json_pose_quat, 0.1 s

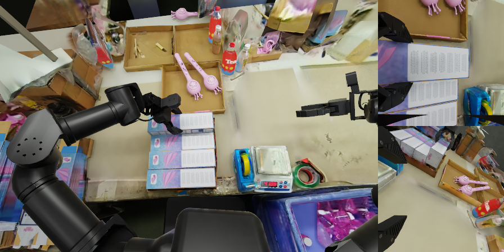R 516 -390 187, 15 77 -62, 51 -60 -61, 107. L 473 133 143, 5 -42 -90, -100 -8 -2, 81. Camera 162 18 909, 36 9 -93, 4 -100 -8
{"right": {"position": [0.516, -0.390, 0.187], "rotation": [0.393, -0.876, -0.211, -0.181], "gripper": 0.107}, "left": {"position": [0.473, 0.133, 0.143], "rotation": [0.143, 0.715, -0.665, 0.165], "gripper": 0.081}}

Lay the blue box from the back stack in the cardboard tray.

{"right": {"position": [0.514, -0.395, 0.185], "rotation": [0.388, -0.880, -0.205, -0.182], "gripper": 0.108}, "left": {"position": [0.466, 0.132, 0.143], "rotation": [0.150, 0.714, -0.665, 0.161], "gripper": 0.065}}
